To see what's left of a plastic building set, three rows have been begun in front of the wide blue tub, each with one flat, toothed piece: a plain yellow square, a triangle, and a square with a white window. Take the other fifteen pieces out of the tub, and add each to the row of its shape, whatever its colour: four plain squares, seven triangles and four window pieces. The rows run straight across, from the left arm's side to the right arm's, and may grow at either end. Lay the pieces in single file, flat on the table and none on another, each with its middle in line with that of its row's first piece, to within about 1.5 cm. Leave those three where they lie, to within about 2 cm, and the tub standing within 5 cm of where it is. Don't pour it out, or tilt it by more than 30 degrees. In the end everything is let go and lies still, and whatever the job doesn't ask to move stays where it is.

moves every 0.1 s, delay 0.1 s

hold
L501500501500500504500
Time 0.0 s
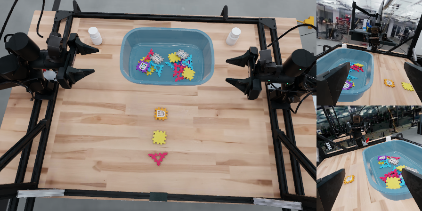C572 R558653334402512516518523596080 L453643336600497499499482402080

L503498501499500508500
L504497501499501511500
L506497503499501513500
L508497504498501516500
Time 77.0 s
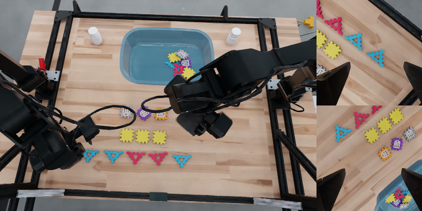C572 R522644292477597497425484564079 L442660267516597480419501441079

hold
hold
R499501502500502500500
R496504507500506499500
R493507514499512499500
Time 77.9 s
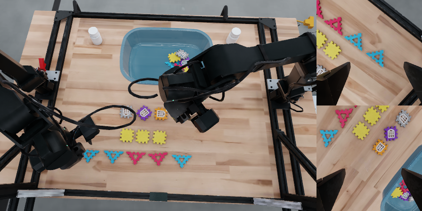C572 R517650303481598501450489586079 L442660267516597480419501441079

R486522543496535496500
R487524547496537497500
R490526550496539497500
R493527553496541496500
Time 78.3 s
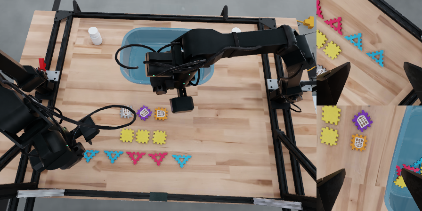C572 R512659322487599505499495600079 L442660267516597480419501441079

R496528554496542496500
R499527555497542496500
R503527553497540496500
R506527551498539497500
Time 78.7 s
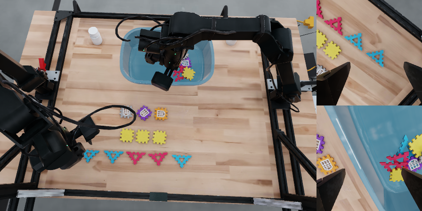C572 R512670343497600506554497584079 L442660267516597480419501441079

R508525548498537497500
R510524544498534497500
R510522539499530497500
R510518532499526498500
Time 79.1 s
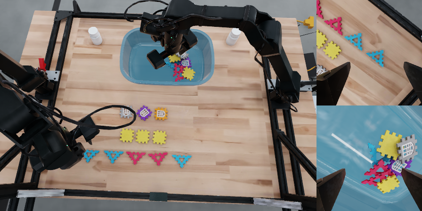C572 R516680361503600504587495550079 L442660267516597480419501441079

R509515525499521499500
R507511519500516499500
R505507511500509499500
R502502504500503499500
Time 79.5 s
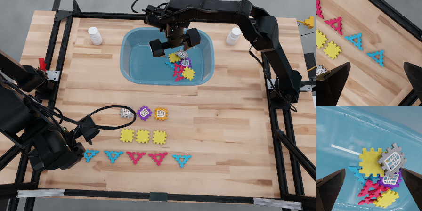C572 R519684369506600503596493528079 L442660267516597480419501441079

hold
hold
hold
hold
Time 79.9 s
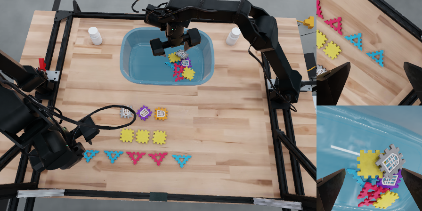C572 R519684369507600503596493527079 L442660267516597480419501441079

hold
R500500500500502501500
R502501501500507501500
R504501502500514502500
R506500503499521503500
R507501504499526503500
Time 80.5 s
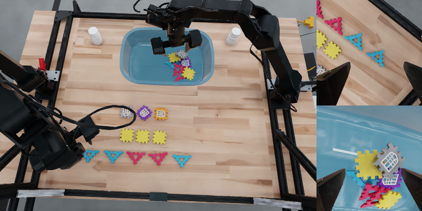C572 R520685370505600502599495512079 L442660267516597480419501441079

R509501504498529503500
R509501504498531504500
R510501504498532504500
R510501503498531504500
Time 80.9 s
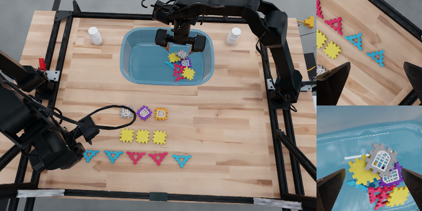C572 R524685371501600499595499470079 L442660267516597480419501441079

R509501502498528503500
R508501502498524502500
R506501502499518502500
R504501501499511501500
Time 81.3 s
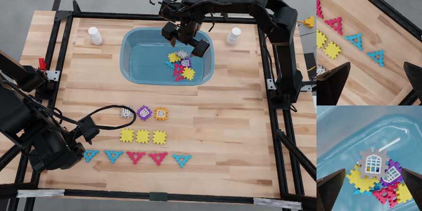C572 R527686372498600498580500440079 L442660267516597480419501441079

R501500500500505501500
hold
hold
hold
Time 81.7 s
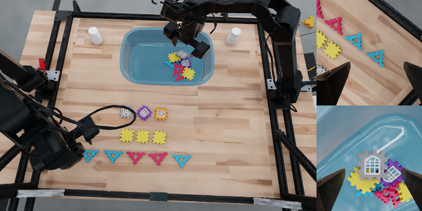C572 R527686372497600498578501437079 L442660267516597480419501441079

hold
R500501500503501497481
R498503499507501494481
R498509500505501495488
